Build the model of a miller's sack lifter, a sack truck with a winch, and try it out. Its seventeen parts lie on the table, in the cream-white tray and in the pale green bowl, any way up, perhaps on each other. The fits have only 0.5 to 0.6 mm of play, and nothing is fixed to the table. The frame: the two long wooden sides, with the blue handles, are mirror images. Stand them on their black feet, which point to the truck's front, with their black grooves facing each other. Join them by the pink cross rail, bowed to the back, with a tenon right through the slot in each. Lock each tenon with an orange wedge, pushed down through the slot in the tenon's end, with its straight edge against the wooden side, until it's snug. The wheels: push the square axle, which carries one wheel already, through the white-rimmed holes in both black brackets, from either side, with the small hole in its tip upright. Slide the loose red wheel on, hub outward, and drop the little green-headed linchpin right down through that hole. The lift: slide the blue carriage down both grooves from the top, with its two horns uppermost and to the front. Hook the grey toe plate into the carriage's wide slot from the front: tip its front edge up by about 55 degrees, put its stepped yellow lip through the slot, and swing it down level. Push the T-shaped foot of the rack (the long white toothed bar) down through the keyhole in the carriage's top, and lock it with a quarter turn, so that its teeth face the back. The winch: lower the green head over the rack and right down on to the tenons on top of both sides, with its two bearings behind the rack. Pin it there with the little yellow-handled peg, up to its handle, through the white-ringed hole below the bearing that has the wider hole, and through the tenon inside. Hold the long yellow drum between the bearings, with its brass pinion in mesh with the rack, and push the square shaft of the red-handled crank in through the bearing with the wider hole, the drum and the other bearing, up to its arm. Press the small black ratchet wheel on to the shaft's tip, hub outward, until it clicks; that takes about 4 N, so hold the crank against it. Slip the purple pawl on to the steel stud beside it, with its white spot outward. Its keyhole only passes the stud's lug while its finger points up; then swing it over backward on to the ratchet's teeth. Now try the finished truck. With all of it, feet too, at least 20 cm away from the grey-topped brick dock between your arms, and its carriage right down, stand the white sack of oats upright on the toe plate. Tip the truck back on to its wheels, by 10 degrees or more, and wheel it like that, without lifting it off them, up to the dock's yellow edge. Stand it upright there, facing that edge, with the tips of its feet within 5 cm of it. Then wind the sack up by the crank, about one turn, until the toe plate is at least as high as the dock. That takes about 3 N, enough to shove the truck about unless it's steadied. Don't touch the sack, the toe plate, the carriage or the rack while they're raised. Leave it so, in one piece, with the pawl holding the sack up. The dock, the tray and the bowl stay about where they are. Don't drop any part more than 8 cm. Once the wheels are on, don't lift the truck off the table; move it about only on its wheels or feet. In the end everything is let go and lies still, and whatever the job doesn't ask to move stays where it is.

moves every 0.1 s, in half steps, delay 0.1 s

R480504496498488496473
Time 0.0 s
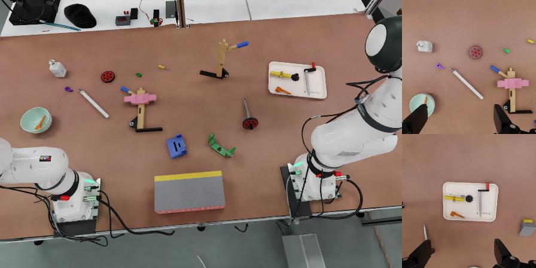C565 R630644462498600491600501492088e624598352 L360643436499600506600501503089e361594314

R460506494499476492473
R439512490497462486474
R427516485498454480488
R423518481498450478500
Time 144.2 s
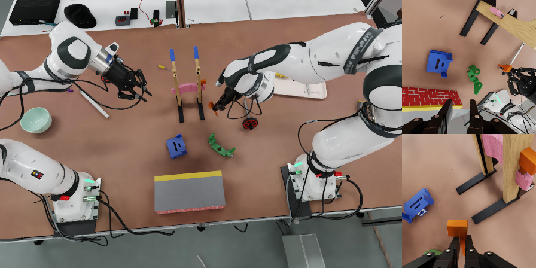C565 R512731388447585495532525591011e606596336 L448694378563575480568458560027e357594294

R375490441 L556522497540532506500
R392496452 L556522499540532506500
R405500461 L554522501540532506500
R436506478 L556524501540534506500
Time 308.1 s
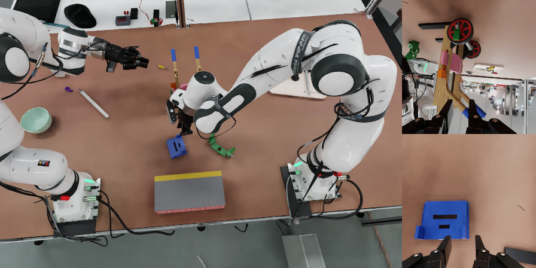C565 R474744366469595490468500595037e583610353 L437709435593534489507511599025e364608350

R502496498
R502496498
R502496498
R502496498
R502496500
R504496500
R504496500
R504496500
R504496500
R504496500
R504498500
R504498500
R504500498
R504502498
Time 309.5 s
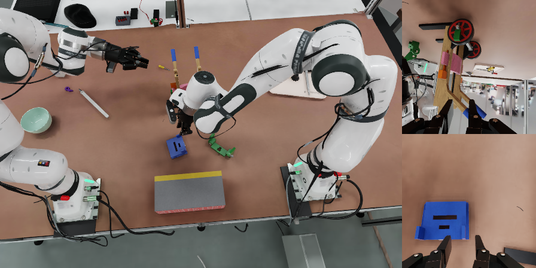C565 R474743366469594490468500595037e583610352 L437709435593534490507511599025e364608350

R504502498
R500518496
R494532495
R492536495
R486542497
R480546498
R478548500
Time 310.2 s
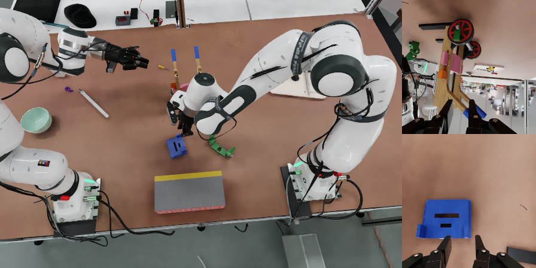C565 R475745365470595490467500594037e582610352 L437709435593534490507511599025e364608350

R478546500
R476542502
R472540501
R470538501
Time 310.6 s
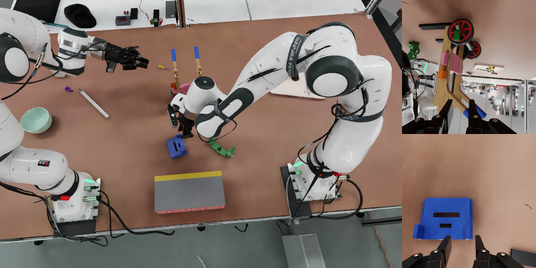C565 R475749364470595490466499594037e580612353 L437709435593534490507511599025e364608350

R470536503
R472532503
R474528504
R476524504
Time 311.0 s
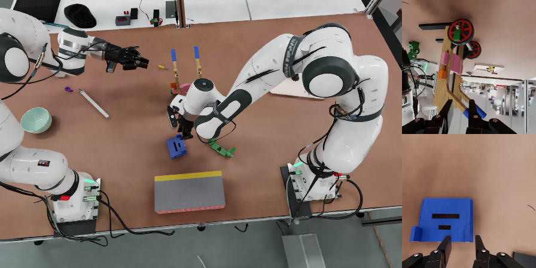C565 R475751364470595490466499594037e578613354 L437709435593534490507511599025e364608350

R476522504
R480520504
R484516503
R492508501
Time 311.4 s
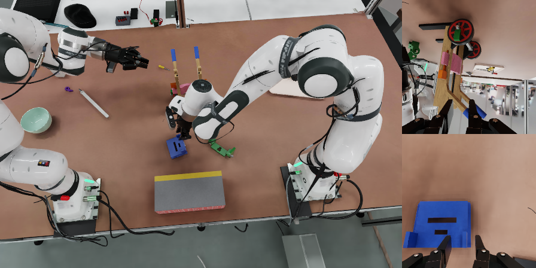C565 R472753364469595490467499594037e577615355 L437709435593534490507511599025e364608350

hold
R502494500
R504492500
R504494498
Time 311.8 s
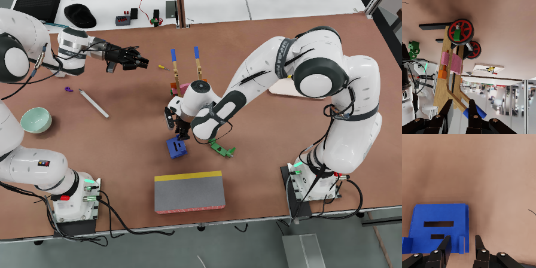C565 R471755365469594490468500595037e575617356 L437709435593534490507511599025e364608350

R506494499
R506494499
R506494499
R506494499
R506494499
R506494499
R506494499
R506496499
R508498499
R506500497
R506500499
